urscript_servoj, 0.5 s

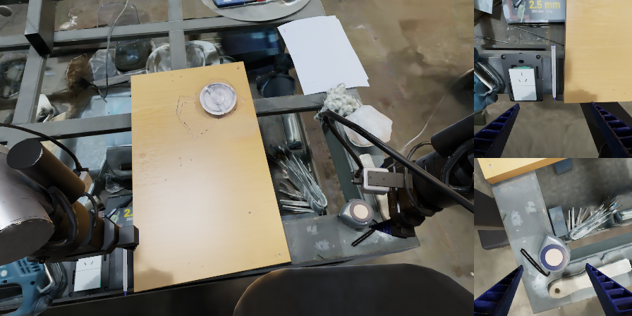R joints -43 -91 24 -124 -103 80 -123, 303 -248 69, 6 30 -95, 98 -17 1, 90. L joints 77 113 97 -135 112 84 31, 228 289 101, 0 0 -100, 12 -99 0, 103. Camera 134 45 668, 44 -2 -90, -5 -100 0
servoj([-0.7450, -1.5819, 0.4141, -2.1701, -1.8030, 1.4036, -2.1404]) # right
rq_move(32) # right
servoj([1.3360, 1.9669, 1.6969, -2.3498, 1.9599, 1.4705, 0.5495]) # left
rq_move(2) # left

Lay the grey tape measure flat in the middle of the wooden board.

servoj([-0.6653, -1.4946, 0.5137, -2.1753, -1.6295, 1.3125, -2.1373]) # right
rq_move(34) # right
servoj([1.3357, 1.9674, 1.6972, -2.3487, 1.9605, 1.4709, 0.5498]) # left
rq_move(0) # left
